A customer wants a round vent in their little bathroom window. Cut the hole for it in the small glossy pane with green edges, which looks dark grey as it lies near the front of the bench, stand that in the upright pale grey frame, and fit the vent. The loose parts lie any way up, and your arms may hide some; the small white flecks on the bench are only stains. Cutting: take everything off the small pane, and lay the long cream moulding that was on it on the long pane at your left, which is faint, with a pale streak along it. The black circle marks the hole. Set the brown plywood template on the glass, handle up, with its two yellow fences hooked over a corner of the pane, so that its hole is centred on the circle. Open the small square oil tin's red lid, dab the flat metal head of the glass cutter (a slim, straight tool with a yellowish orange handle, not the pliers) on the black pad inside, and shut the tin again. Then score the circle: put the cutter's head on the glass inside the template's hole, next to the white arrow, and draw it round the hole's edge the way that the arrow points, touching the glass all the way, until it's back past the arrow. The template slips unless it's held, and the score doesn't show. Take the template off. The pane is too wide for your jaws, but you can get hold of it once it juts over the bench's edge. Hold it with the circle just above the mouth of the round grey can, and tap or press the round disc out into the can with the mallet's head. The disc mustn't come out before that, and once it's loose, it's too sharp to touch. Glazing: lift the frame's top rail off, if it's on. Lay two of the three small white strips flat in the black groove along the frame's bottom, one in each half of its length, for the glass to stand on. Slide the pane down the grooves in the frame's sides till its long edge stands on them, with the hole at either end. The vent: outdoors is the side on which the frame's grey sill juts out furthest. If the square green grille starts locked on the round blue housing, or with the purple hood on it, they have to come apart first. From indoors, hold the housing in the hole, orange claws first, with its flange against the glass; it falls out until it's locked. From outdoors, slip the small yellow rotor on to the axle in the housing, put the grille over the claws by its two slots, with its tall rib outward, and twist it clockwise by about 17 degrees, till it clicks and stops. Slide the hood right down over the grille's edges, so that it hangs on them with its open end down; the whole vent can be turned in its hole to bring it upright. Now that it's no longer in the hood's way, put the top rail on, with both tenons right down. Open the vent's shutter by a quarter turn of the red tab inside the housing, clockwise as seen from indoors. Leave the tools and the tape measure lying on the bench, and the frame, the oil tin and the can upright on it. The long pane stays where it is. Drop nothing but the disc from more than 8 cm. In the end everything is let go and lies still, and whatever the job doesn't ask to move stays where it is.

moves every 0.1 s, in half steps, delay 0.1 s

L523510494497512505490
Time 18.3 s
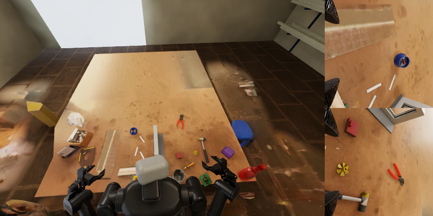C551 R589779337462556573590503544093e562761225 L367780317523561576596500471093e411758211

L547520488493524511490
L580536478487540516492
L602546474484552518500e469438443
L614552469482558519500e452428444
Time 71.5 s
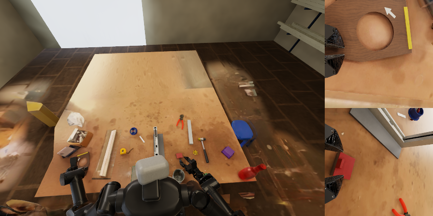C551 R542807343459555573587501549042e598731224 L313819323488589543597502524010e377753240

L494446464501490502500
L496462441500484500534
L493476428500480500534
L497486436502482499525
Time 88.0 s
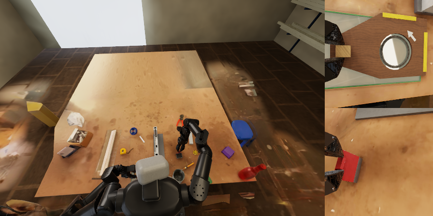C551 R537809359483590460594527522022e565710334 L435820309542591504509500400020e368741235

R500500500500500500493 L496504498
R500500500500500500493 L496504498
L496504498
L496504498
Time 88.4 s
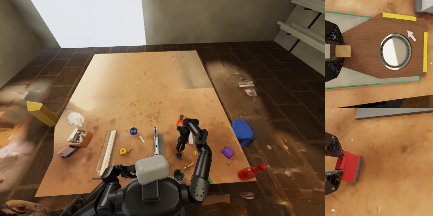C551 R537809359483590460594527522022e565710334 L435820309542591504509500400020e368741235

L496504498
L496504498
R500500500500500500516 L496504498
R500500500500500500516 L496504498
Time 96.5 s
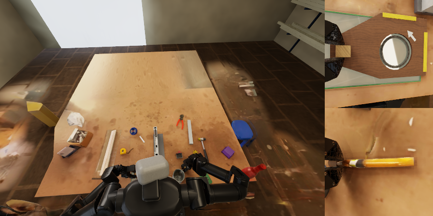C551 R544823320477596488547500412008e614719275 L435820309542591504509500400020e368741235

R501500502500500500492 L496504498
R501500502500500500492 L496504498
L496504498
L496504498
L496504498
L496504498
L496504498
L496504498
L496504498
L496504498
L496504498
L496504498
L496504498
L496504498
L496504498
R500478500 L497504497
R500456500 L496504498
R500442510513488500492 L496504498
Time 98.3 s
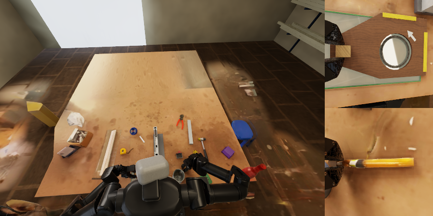C551 R544819320476596487546500411008e615714275 L435820309542591504509500400020e368741235

R498438517523478502492 L496504498
R497458518535468505492 L496504498
R499480521543460506492 L496504498
R502490512542456504492 L496504498
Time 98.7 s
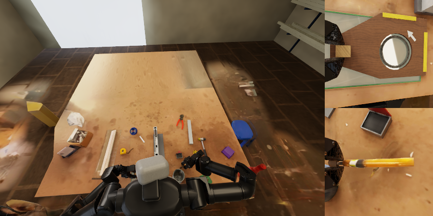C551 R543810326473596507564524427009e616700276 L435820309542591504509500400020e368741235

R502492512542458504492 L496504498
R500492513541458506492 L496504498
R500492510539456504492 L496504498
R503492516542458504492e492460512 L496504498
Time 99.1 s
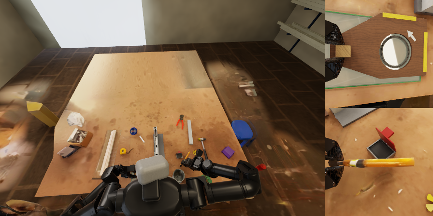C551 R541807331463588528581546464009e616688277 L435820309542591504509500400020e368741235

R501492514542460504492e493472513 L497504497
R502494512542458504492 L496504498
R502494512541458506492 L496504498
R504496515542458504492 L496504498
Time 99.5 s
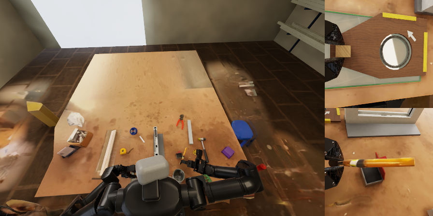C551 R540804336447574541583555508009e615685278 L435820309542591504509500400020e368741235

R501494517542458504492 L496504498
R500494516542460504492 L496504498
R501492520543460506492 L496504498
R501494517542458507492 L496504498
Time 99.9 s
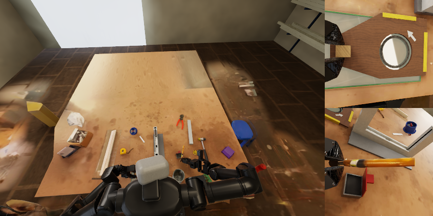C551 R539801340430557544571549551009e616693276 L435820309542591504509500400020e368741235

R501492520543458506492 L497504497
R500490526546460506492 L496504498
R500488528546460506492 L496504498
R500488528546458506492 L496504498
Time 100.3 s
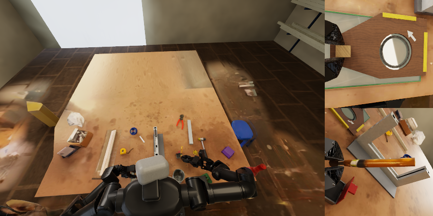C551 R538799343415540534547530583009e616708273 L435820309542591504509500400020e368741235

R500486531548460508492 L496504498
R501512533543464506492 L497504497
R500538531538468505492 L496504498
R500550526521484504492 L496504498
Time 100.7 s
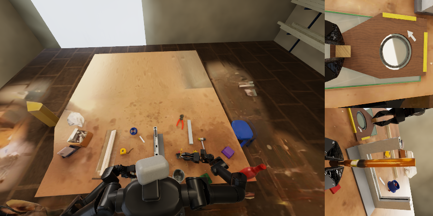C551 R538801347405527517518503598009e610729273 L435820309542591504509500400020e368741235

R502556519508498501492 L496504498
R502534506 L496504498
R497512500 L496504498
L497504497
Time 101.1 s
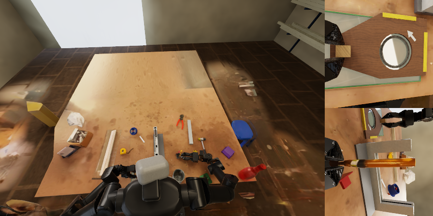C551 R538809349405526517518500598009e602742275 L435820309542591504509500400020e368741235

L497504497
L496504498
L496504498
L496504498
L496504498
L496504498
L496504498
L496504498
L497504497
L496504498
R501512504500500503492 L496504498
R502524509 L496504498
R500528513498504504492 L496504498
R502522512 L496504498
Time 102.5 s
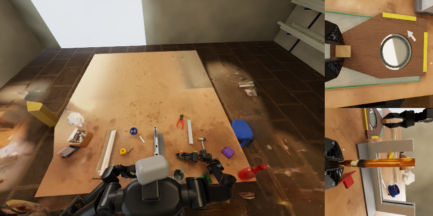C551 R538812350404524517517500598009e600745276 L435820309542591504509500400020e368741235

R501518504 L496504498
R501514502 L497504497
R500512497 L496504498
R501514494496500498492 L496504498
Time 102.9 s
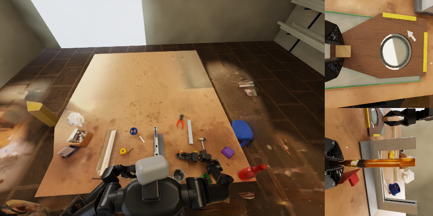C551 R538814351404523518518499598009e597748277 L435820309542591504509500400020e368741235

R501514494 L496504498
R502512493 L496504498
R502512493 L497504497
R502514493 L496504498
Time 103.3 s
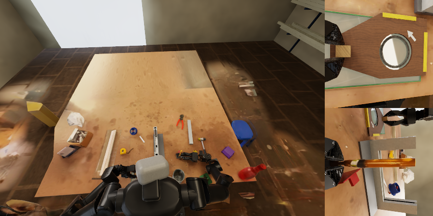C551 R538814351404523517518500598009e598747277 L435820309542591504509500400020e368741235

R502514493 L496504498
R502512493 L497504497
R502512493 L496504498
R502514493 L496504498
R502514493 L496504498
R502512493 L496504498
R502512493 L496504498
R502514493 L496504498
R502514493 L497504497
R502492493497500500492 L496504498
R502472496500502500492 L496504498
R502444493 L496504498
R503430487 L496504498
R499428506 L497504497
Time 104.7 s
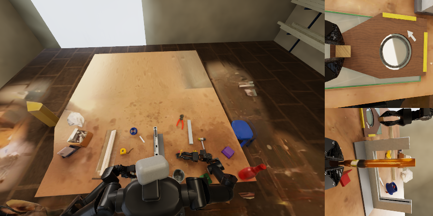C551 R538804350405523518519500598009e603741276 L435820309542591504509500400020e368741235

R493432523 L496504498
R490456557 L496504498
R488482584e468542531 L496504498
R485502587e452560539 L496504498
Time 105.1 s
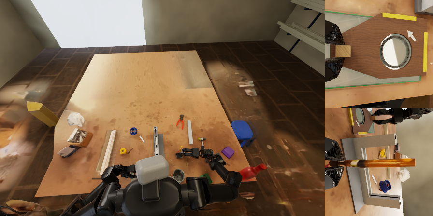C551 R536797359404525516517501599009e605737278 L435820309542591504509500400020e368741235

R490508583 L496504498
R498530545 L496504498
R502546509 L496504498
R505540475 L497504497
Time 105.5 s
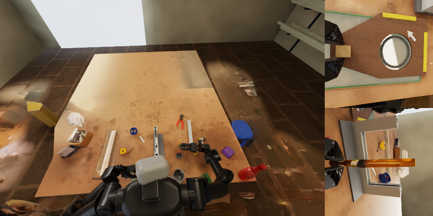C551 R535802368404523518518499598009e598745283 L435820309542591504509500400020e368741235

R505518465 L497504497
R508508460 L496504498
R508506460 L496504498
R507508461 L496504498
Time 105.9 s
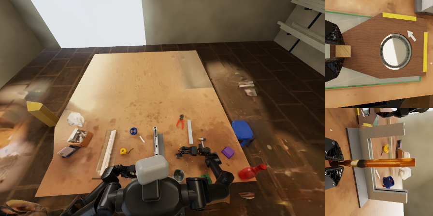C551 R536805361404523518518499598009e598746280 L435820309542591504509500400020e368741235

R508512462 L496504498
R506516467 L496504498
R506520472 L496504498
R505520481e490516485 L497504497
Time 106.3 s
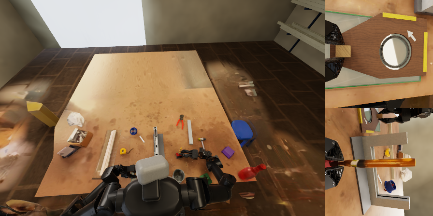C551 R537807354404523518518499598009e600746276 L435820309542591504509500400020e368741235

R504524486 L496504498
R503518495 L496504498
R503516497 L496504498
R502514499 L497504497
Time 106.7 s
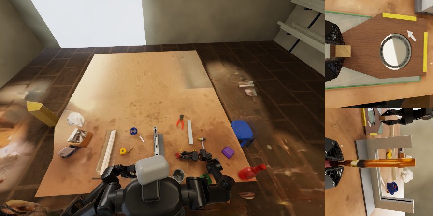C551 R538811352404523518518500598009e598748275 L435820309542591504509500400020e368741235

R502512499 L496504498
R502506499 L496504498
R500504500 L496504498
R500504500 L496504498
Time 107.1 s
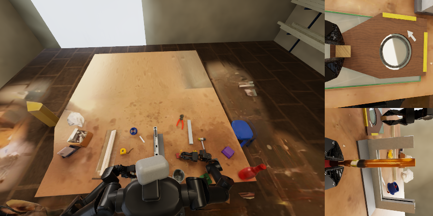C551 R538812352404523518518499598009e598747274 L435820309542591504509500400020e368741235

R502504499 L497504497
R502504499 L497504497
R500504500 L496504498
R500504500 L496504498
R502504499 L496504498
R502504499 L496504498
L496504498
L496504498
L497504497
L496504498
R502482499 L496504498
R502458499 L496504498
R502424499 L497504497
R500406500 L496504498
R497384497 L496504498
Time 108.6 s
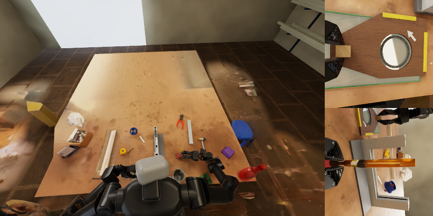C551 R538800352405524519519500598009e606737272 L435820309542591504509500400020e368741235

R496370495 L497504497
R495364494e548374499 L496504498
R495368491e536350522 L496504498
R475374482500494500492 L497504497
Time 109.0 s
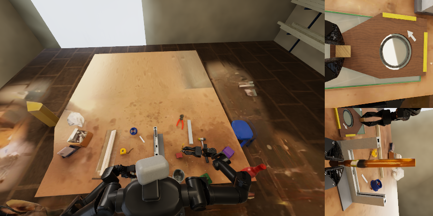C551 R538772353405522520520499598009e614712274 L435820309542591504509500400020e368741235

R459386472497490500492 L496504498
R427410451496482501492 L496504498
R408430444499480498492e475404539 L497504497
R391444439500478500492e480440529 L496504498
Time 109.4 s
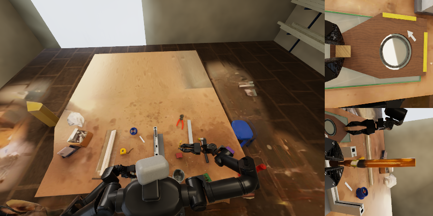C551 R526752346403524511511500599009e614687282 L435820309542591504509500400020e368741235

R383458435498476501492 L496504498
R380472435500476503492 L497504497
R379482436501474502492 L496504498
R403494447501480504492 L496504498
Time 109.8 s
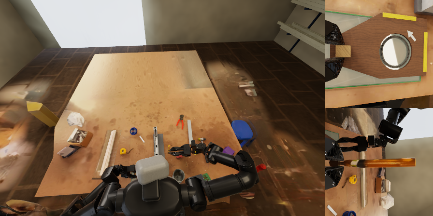C551 R502749333403525494494501600009e612683288 L435820309542591504509500400020e368741235

R429500460501486504492e494534533 L496504498
R440510464498488501492e484518544 L496504498
R438504465500486503492 L496504498
R421530453500482503492 L497504497
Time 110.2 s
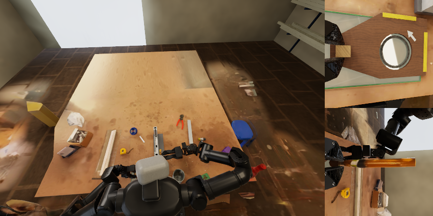C551 R489750327404524486485500599009e607688299 L435820309542591504509500400020e368741235

R403556444498480501492 L496504498
R415588446496482501492 L496504498
R433602456497484503492 L497504497
R464622472497492500492e446600551 L497504497
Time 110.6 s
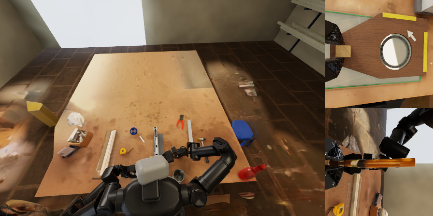C551 R472766318406524475474499597009e594696317 L435820309542591504509500400020e368741235

R484626487e461610524 L496504498
R496632495 L496504498
R496632495 L496504498
R497626493 L497504497
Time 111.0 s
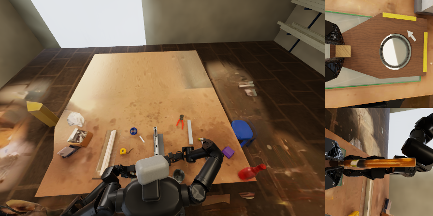C551 R471793317406524474473499596009e584716323 L435820309542591504509500400020e368741235

R495618494 L497504497
R495590494 L496504498
R495564494e480564478 L496504498
R493526498e493534485 L496504498
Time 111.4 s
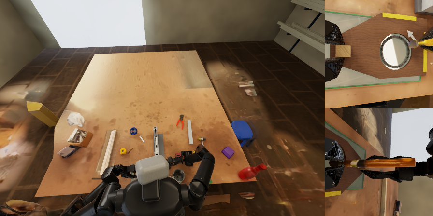C551 R471813316407524473473500596009e577731321 L435820309542591504509500400020e368741235

R494504499 L496504498
R494494499 L497504497
R496494498 L496504498
R495494497 L496504498
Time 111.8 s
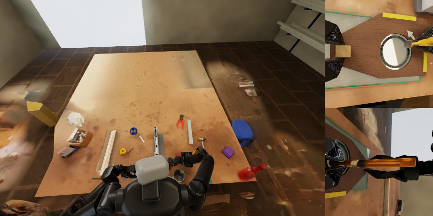C551 R471814316407524474473500596009e576735320 L435820309542591504509500400020e368741235

R496494498 L497504497
R496496498 L496504498
R497498500 L496504498
L497504497
L496504498
